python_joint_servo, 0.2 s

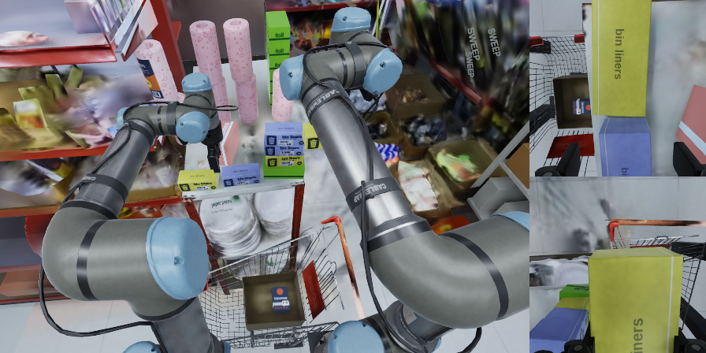R joints -77 -91 -75 -103 91 103, 510 -268 272, -1 0 -100, -100 1 1, 57. L joints -93 -104 -84 -83 88 -94, 580 77 108, 0 -1 -100, 100 0 0, 78. Camera -93 -55 830, 64 -3 -77, -8 -100 -3
right.servo_j([-1.348, -1.592, -1.311, -1.792, 1.594, 1.805])
right.gripper.move(0.057)
left.servo_j([-1.628, -1.821, -1.463, -1.446, 1.542, -1.634])
left.gripper.move(0.078)

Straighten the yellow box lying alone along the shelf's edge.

right.gripper.move(0.017)
left.servo_j([-1.537, -1.780, -1.513, -1.433, 1.547, -1.512])
